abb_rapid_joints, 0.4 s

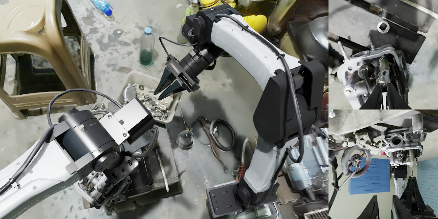R joints 12 117 97 -90 -56 67, 298 -105 169, -35 77 -53, -91 -42 -1, 16. L joints -61 96 85 -74 2 1, 153 27 154, 2 -11 -99, -89 -46 3, 7. Camera 57 -2 716, 33 -18 -93, -21 -97 11
T_ROB_R: MoveAbsJ [12.0,116.7,97.3,-89.6,-56.1,66.9], vmax, fine, tool0;
T_ROB_R: g_MoveTo 15.8;
T_ROB_L: MoveAbsJ [-60.8,95.5,85.2,-73.7,1.8,1.3], vmax, fine, tool0;
T_ROB_L: g_MoveTo 7.3;

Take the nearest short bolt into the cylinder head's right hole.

T_ROB_R: MoveAbsJ [12.2,117.0,98.1,-90.4,-55.7,66.8], vmax, fine, tool0;
T_ROB_R: g_MoveTo 16.0;
T_ROB_L: MoveAbsJ [-61.0,96.4,84.4,-77.5,0.7,0.0], vmax, fine, tool0;
T_ROB_L: g_MoveTo 0.0;
